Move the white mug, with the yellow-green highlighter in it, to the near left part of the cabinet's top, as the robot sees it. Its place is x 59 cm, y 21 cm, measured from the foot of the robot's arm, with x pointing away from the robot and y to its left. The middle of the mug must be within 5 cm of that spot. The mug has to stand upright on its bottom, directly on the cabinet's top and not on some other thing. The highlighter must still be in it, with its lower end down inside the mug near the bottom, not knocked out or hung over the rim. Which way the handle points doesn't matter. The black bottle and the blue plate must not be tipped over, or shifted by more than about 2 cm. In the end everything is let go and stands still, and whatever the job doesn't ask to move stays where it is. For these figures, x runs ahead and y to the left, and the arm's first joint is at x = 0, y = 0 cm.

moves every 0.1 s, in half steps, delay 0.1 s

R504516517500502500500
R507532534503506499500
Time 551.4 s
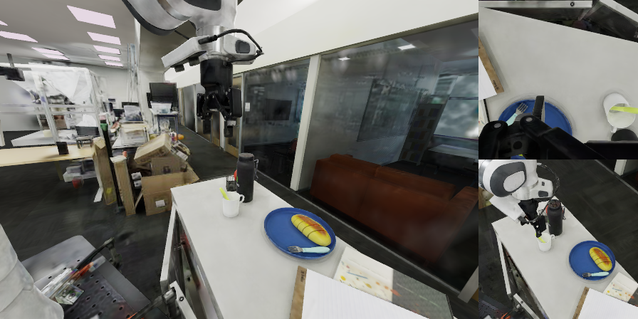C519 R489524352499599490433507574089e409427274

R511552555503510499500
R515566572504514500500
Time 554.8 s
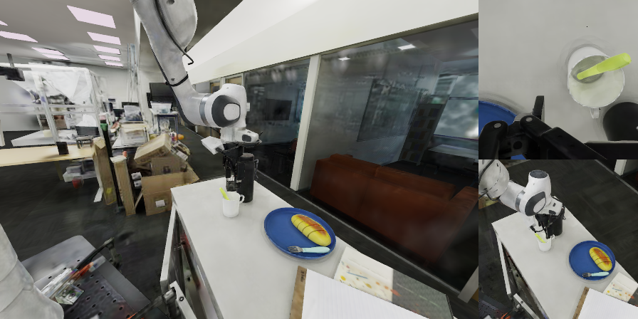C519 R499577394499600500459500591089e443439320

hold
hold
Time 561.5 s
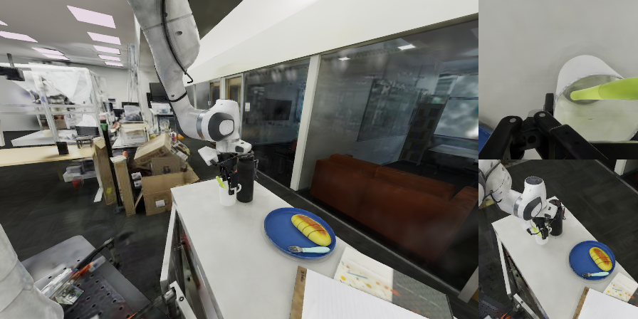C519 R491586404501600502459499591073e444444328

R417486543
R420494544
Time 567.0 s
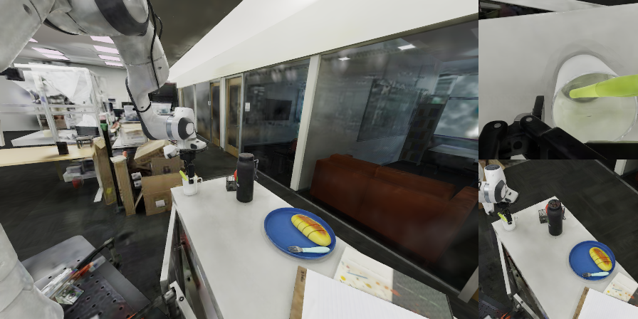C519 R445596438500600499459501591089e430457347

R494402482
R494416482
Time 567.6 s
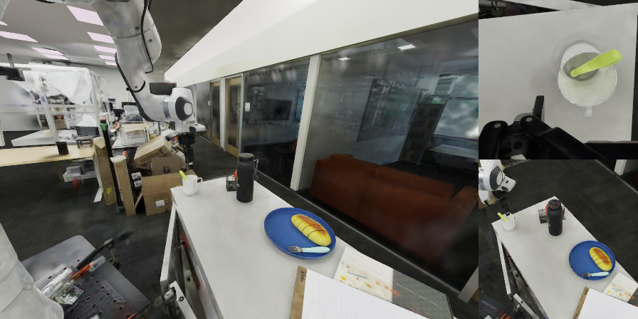C519 R446578437502600499459501591089e428448339

R491508492
R492508492
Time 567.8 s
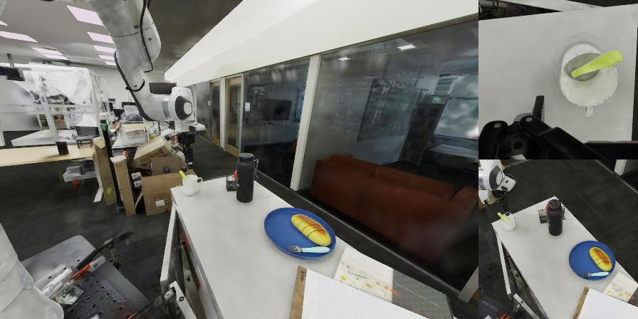C519 R446578436501600499459502591089e428448339

R492506494
R493504497
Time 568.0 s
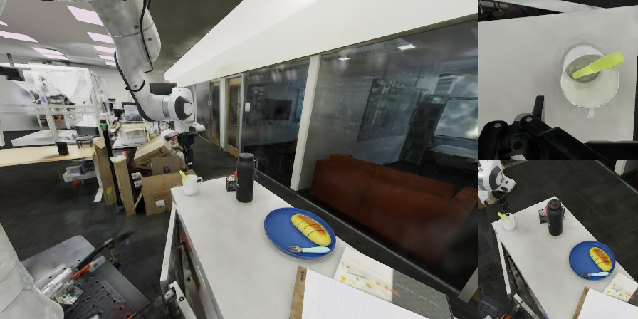C519 R445579435501600498459502591089e428448339

R496502500
hold
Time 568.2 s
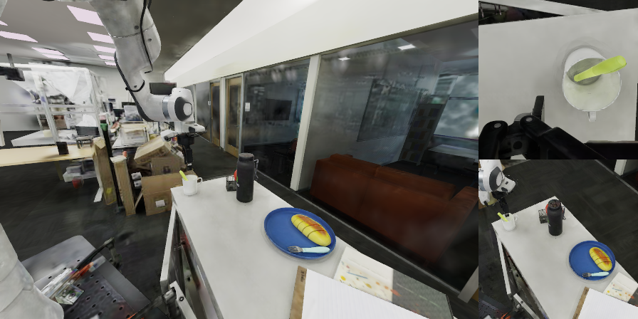C519 R445579435500600498460502592089e428448338

hold
R500498504
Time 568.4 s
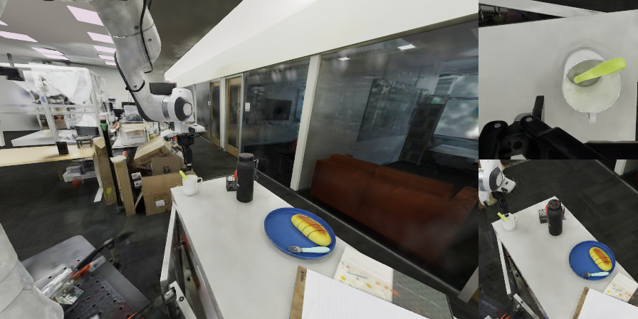C519 R445579435500600498460501592089e428448338

hold
hold
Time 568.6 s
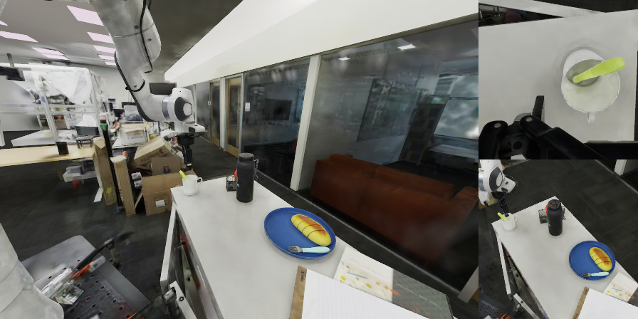C519 R445579435500600499460501591089e428447338

hold
hold
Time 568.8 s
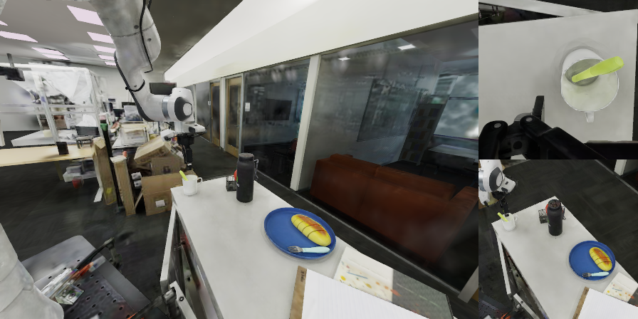C519 R445579436500600499459500591089e428447338

hold
hold
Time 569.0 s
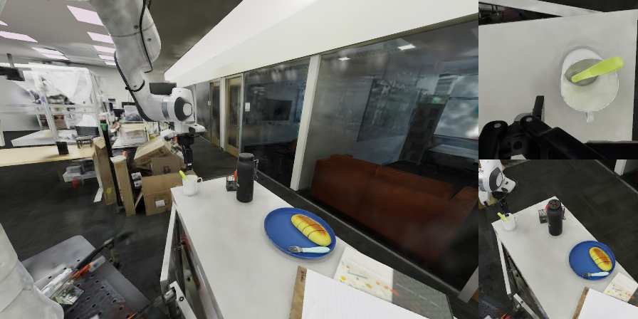C519 R445579436500600500459500591089e428447338

hold
hold
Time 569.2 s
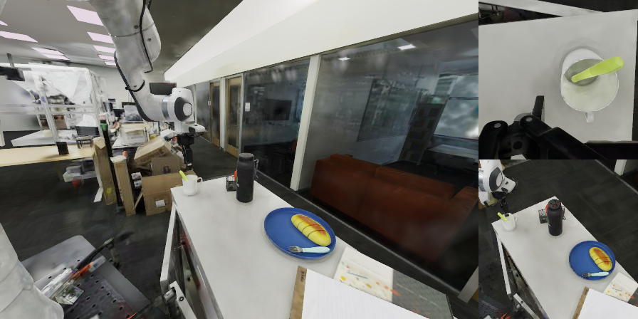C519 R444579436500600500459500591089e428447338

hold
hold
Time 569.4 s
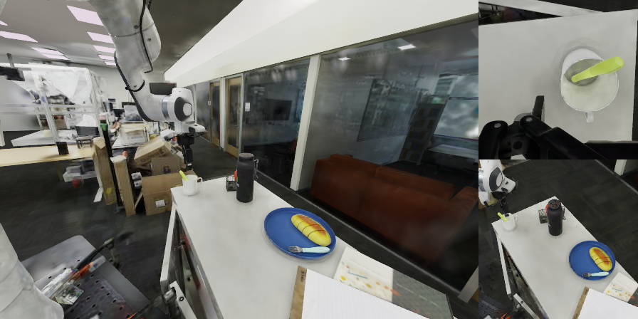C519 R444579436500600500459500591089e428447338

hold
hold
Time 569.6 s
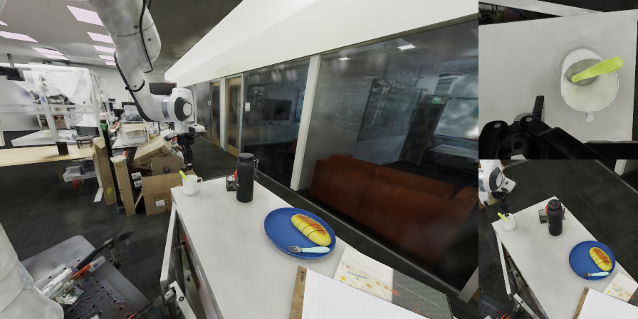C519 R444579436500600500459500591089e428447338

hold
hold
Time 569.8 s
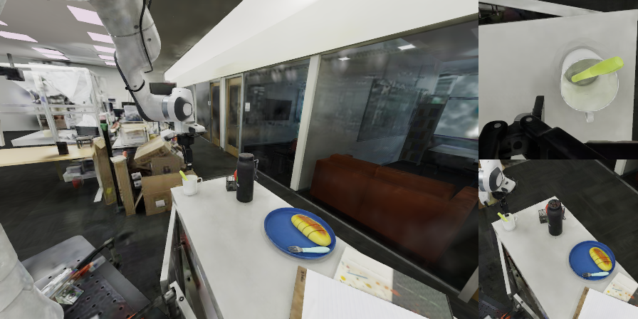C519 R444579436500600500459500591089e428447338

hold
hold
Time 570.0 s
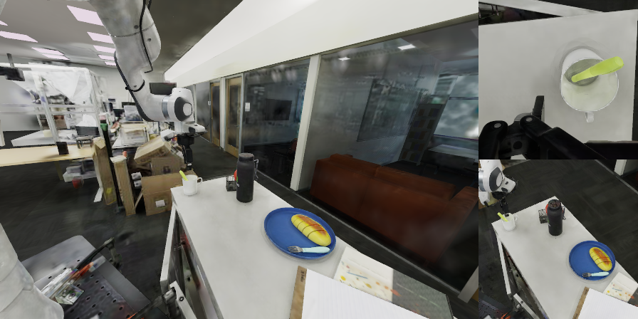C519 R444579436500600500459500591089e428447338

done
